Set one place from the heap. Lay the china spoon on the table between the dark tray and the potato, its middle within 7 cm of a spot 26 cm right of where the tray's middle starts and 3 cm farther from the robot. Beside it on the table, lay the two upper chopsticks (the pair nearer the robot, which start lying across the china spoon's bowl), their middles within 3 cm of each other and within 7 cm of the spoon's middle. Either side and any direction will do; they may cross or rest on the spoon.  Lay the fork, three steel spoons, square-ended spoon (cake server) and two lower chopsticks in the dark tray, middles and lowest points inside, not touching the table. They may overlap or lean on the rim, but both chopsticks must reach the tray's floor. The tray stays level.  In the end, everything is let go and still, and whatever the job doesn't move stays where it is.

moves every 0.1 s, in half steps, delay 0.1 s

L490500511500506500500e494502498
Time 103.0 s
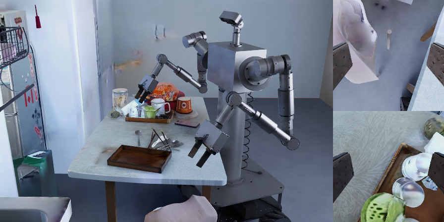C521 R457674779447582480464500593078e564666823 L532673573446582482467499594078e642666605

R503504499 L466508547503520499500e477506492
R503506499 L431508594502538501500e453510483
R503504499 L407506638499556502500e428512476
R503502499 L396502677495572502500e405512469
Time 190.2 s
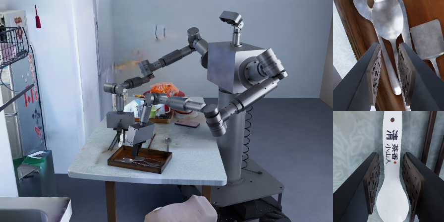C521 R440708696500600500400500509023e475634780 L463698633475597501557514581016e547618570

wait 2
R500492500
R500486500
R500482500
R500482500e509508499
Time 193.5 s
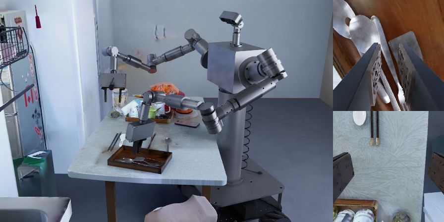C521 R422665745497595469400500509077e478633829 L464699645480598504570512571016e543617578

L523502647496556488500e454482607
L531498652496560488500e460478615
L540496651497560490500e467474618
L544494640496556492500e478472613
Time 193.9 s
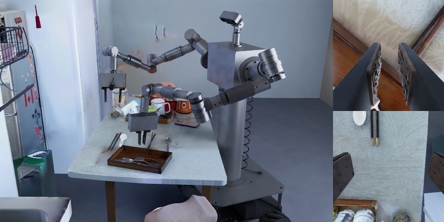C521 R422665745497595469400500509077e478633829 L470700676491599507594506534016e534613600

L543494620496552492500e487474606
L540492600498544495500e494478592
L534494576497532497500e499484568
L519498541499520497500e502490541
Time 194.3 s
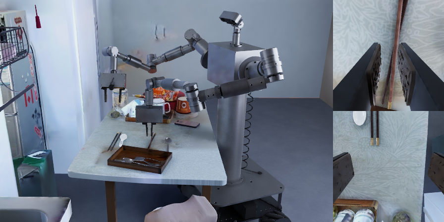C521 R422665745497595469400500509077e478633829 L479699700499600507600501499016e531609620

L507498515501508498500e501496515
hold
hold
hold
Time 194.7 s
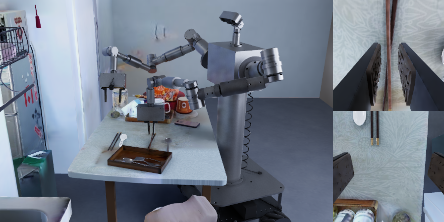C521 R422665745497595469400500509077e478633829 L481699703500600506600500493016e531608624

hold
L500510500
L500520500
L500522500
L500522500
L500522500
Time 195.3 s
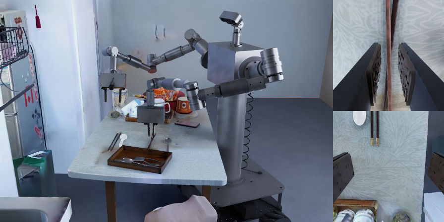C521 R422665745497595469400500509077e478633829 L481702703500600506600500493016e532609625

L502522501
L502520501
L500520500
L500516500
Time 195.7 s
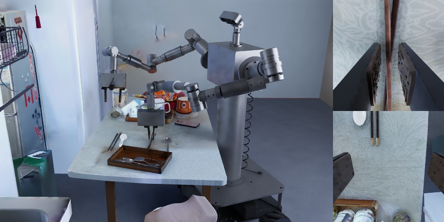C521 R422665745497595469400500509077e478633829 L481707703501600506600500493016e533611627

L501512503
L499508502
L500506500
L500502500500498500494
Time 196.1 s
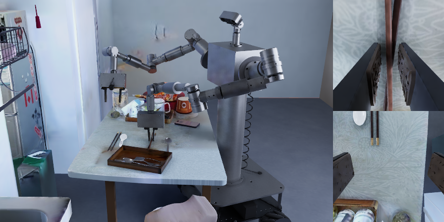C521 R422665745497595469400500509077e478633829 L481709703501600506600500493016e533612628

L500500500500498500494
L500500500499500502493
L500500500499500502494
L500500500500500500495
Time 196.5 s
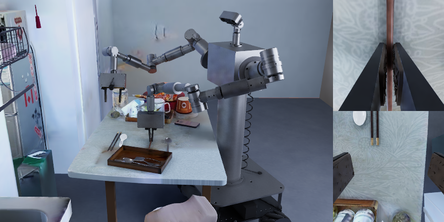C521 R422665745497595469400500509077e478633829 L481709703500600506600501493005e533613627

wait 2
L500496500500500500504
L500492500
L498484499
L500478500
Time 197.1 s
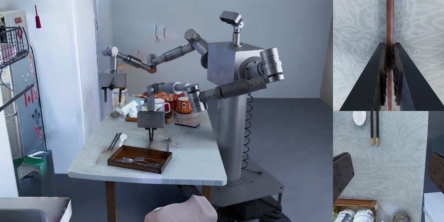C521 R422665745497595469400500509077e478633829 L481709703500600506600501493005e533612627

L500476500
L498476499
L498476499
L500476500
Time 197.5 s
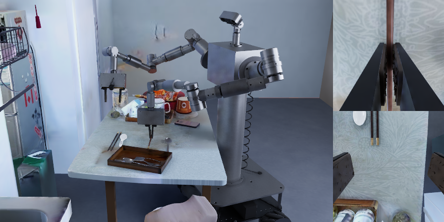C521 R422665745497595469400500509077e478633829 L481704703500600505600501493005e532610626

L499476502
L497476501
L498476499
L500476500
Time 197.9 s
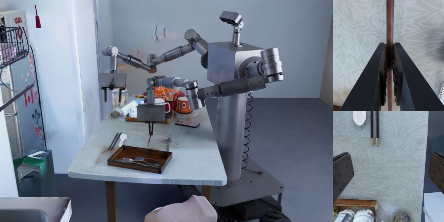C521 R422666745497595469400500509077e478633829 L481699703500600505600501493005e531608625

L500486500
hold
hold
hold
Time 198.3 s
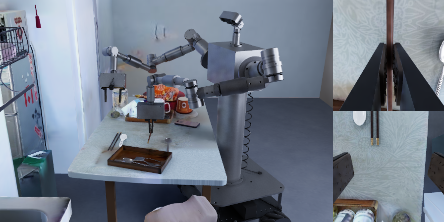C521 R422666745497595469400500509077e478633829 L481696703500600506600501493005e531606624

L497500497500496500500e501500498
L492500486500486500500e499500491
L487502472499474497500e498502482
L482502457499464497500e499502474
L477502447498456499500e498502465
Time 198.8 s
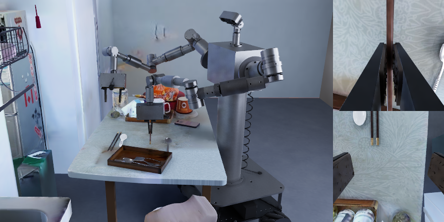C521 R422666745497595469400500509077e478633829 L479696699500600505600500507005e530606621

L472504437498448499500e498502459
L472506430499442497500e499502455
L474506425499438497500e502504454
L476506421497438497500e503504452
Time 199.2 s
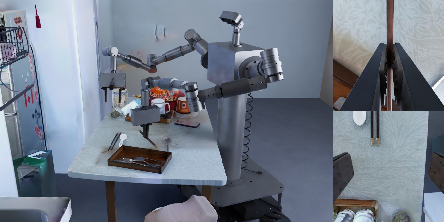C521 R422666745497595469400500509077e478633829 L473697685499600504588499548005e530607613

L478506421496440499500e504502455
L479504424496440499500e505502453
L483504425498444499500e505502457
L487504436498452499500e506502460
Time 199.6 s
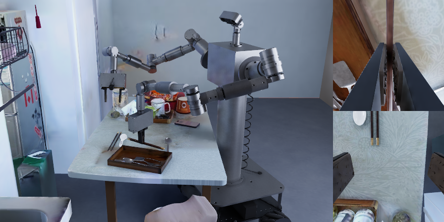C521 R422666745497595469400500509077e478633829 L469698669500600502556499583005e531607603

L490504445498462499500e505502470
L493504461498472499500e504500478
L496502477498484499500e502500488
L499500491e502500494
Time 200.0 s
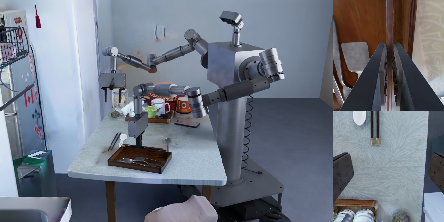C521 R422666745497595469400500509077e478633829 L467699659500600500533500594005e532608597

hold
hold
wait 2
L500510500
L500522500
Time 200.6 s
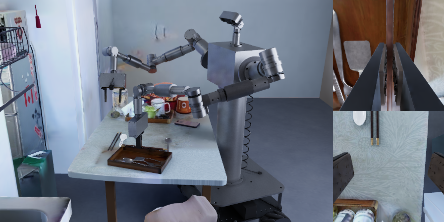C521 R422666745497595469400500509077e478633829 L467699658500600500532500595005e532608597

L500524500
L500524500
L500526500
L500526500
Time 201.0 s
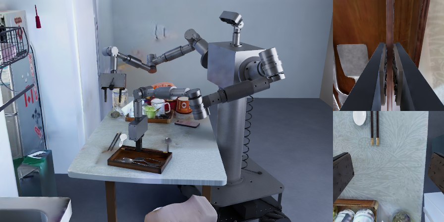C521 R422666745497595469400500509077e478633829 L467703658500600500531500595005e533610598

L500520500
L500516500
L502512501
L500510500
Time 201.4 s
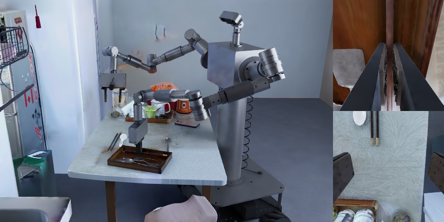C521 R422666745497595469400500509077e478633829 L467707658500600500531500595005e533612599

L500506500500500500514
L500500500500500500508
hold
hold
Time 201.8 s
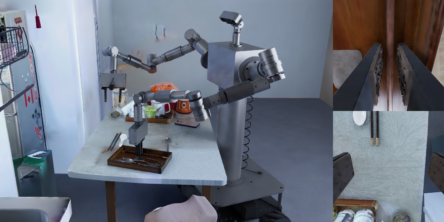C521 R422666745497595469400500509077e478633829 L467709658500600500531500595013e533612599

hold
hold
hold
L500494500
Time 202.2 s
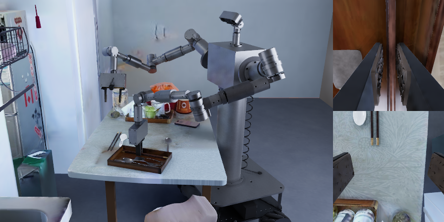C521 R422666745497595469400500509077e478633829 L467709658500600500531500595012e533612599

L500486500
L500482500
L500478500
L498478499
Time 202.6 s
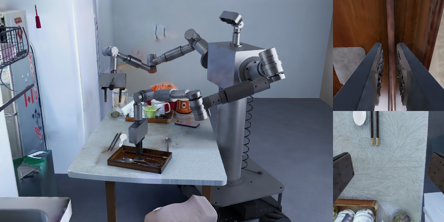C521 R422666745497595469400500509077e478633829 L467706658500600500532500595012e533611599

L498478499
L500478500500516500500
L500478500500532500500
L500476500500534500500
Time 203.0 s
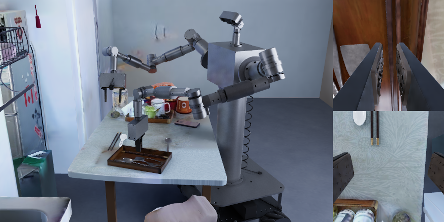C521 R422666745497595469400500509077e478633829 L467702658500600500540500592012e532609597

L499476502502534501500
L498488499502520501500
hold
hold
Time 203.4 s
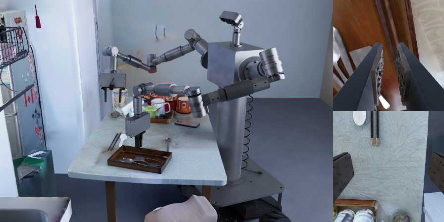C521 R422666745497595469400500509077e478633829 L467698658500600500556500583012e532607596

hold
L509500510498508499500e499500504
L530504534497530501500e498500506
L558510564499554502500e499500508
L585512582499572502500e498502510
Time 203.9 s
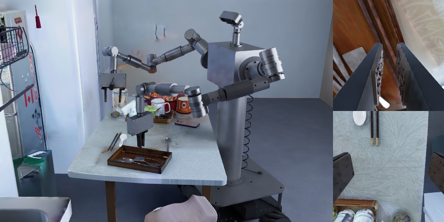C521 R422666745497595469400500509077e478633829 L471698663499600500569501573012e532607597

L605514585500582500500e500504513
L613516580501584498500e499504515
L612514567500576500500e499502515
L595510550500560500500e498502512
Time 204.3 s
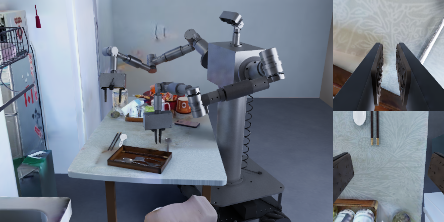C521 R422666745497595469400500509077e478633829 L494701681499600500598501520012e532607599

L558506528501536498500e499502508
L520502509501514498500e499500504
hold
hold
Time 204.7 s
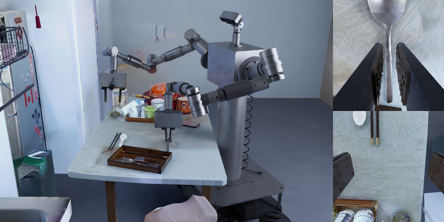C521 R422666745497595469400500509077e478633829 L505702686500600501600500495012e531608601

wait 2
L501510498
L501518496500498500500
L501522496
L501522498
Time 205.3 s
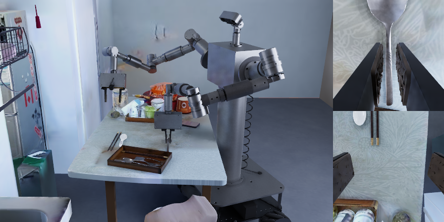C521 R422666745497595469400500509077e478633829 L505705686500600501600500496012e532609601

L500520500
L502520501
L500516500
L500512500
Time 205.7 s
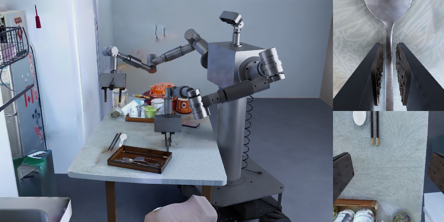C521 R422666745497595469400500509077e478633829 L505709685500600501600500496012e532610601

L500508500
L502506501
L500502500500500500495
L500500500500500500495
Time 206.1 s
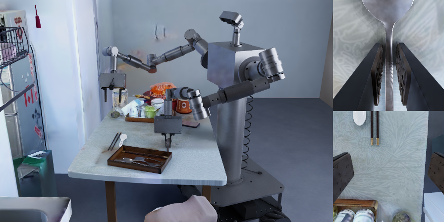C521 R422666745497595469400500509077e478633829 L505710686500600501600500496010e533611602

L502500501500500500495
L500500500500500500495
L500500500500500500495
L500500500500500500504
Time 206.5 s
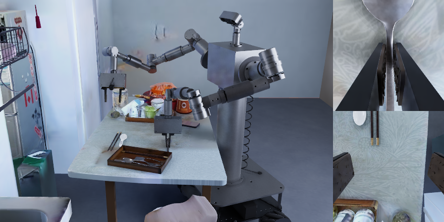C521 R422666745497595469400500509077e478633829 L505710685500600501600500496007e532611602

hold
L500496500
L500492500
L500486500
L500480500
L500478500
L500480500
L500480500
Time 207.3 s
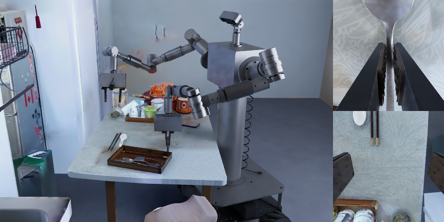C521 R422666745497595469400500509077e478633829 L505707685500600500600500496007e532609601

L500478500
L498478499
L498478499
L500478500
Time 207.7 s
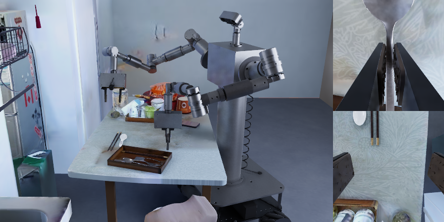C521 R422666745497595469400500509077e478633829 L505702685500600500600500496007e531607600

L500478500
L500488500
hold
hold
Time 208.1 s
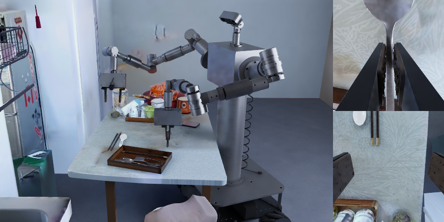C521 R422666745497595469400500509077e478633829 L505699685500600500600500496007e531606600

hold
L484500492499490502500e501500498
L444500473499466502500e503502492
L399498446499436502500e503504486
L370498414499414502500e506506479
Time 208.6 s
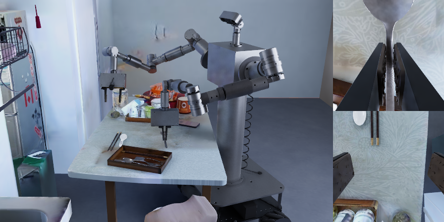C521 R422666745497595469400500509077e478633829 L497698681499600500599501515007e531606599

L362500388502404501500e507506475
L373502370503402499500e508506473
L396502370501410498500e506506477
L429504393501430498500e506506483
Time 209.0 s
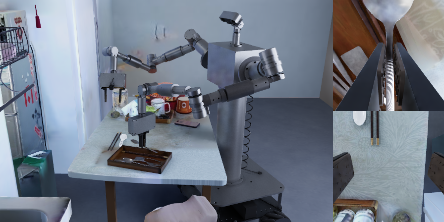C521 R422666745497595469400500509077e478633829 L468698657499600500564501577007e533607594

L459504432501458498500e504504489
L486502474500484500500e501500496
L499500497
hold
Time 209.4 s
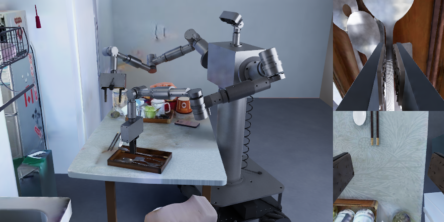C521 R422666745497595469400500509077e478633829 L461699644500600500541500591007e533608591

hold
hold
L501506498
L500512500
L500514500
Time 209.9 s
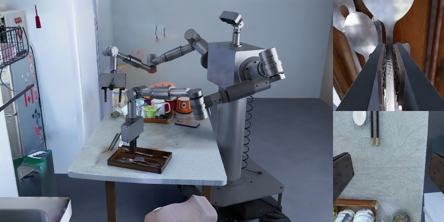C521 R422666745497595469400500509077e478633829 L461699645499600501541500591007e533608591

L500514500
L500514500
L500516500
L500512500
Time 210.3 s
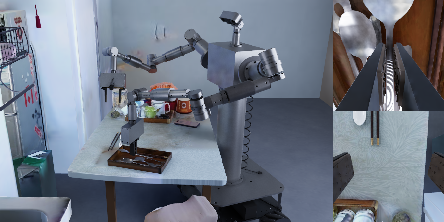C521 R422666745497595469400500509077e478633829 L461702645499600501541500591007e534609592

L500508500
L500504500500500500514
L500502500500500500508
hold
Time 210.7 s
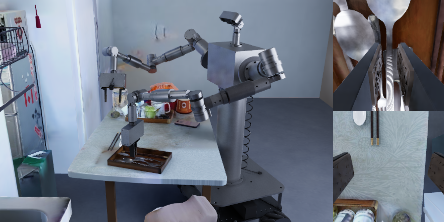C521 R422666745497595469400500509077e478633829 L461703645499600501541499591015e534610593

hold
hold
hold
hold
